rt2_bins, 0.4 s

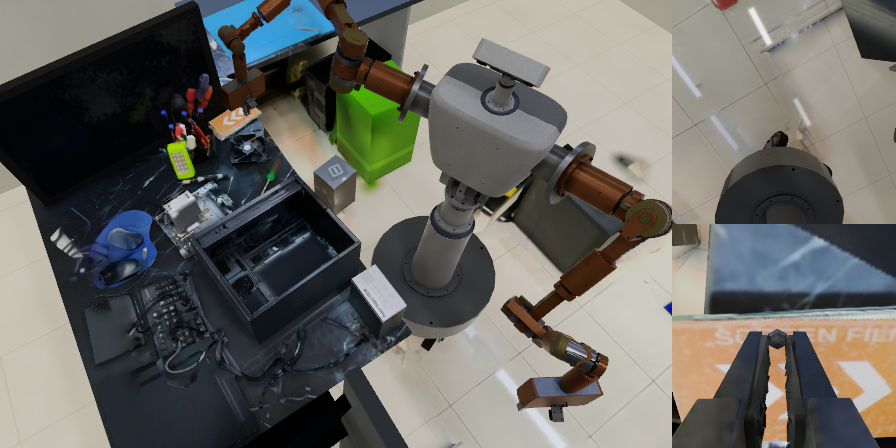R 170 -818 62, 4 -6 -100, 99 -14 4, 5. L 481 463 89, 13 1 -99, 65 -76 7, 84. Base. Camera 937 179 1285, -41 -31 -86, -61 80 0

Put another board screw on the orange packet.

0 127 80 125 127 127 127 252 128 128 128 128 128 128 1 128 128 128
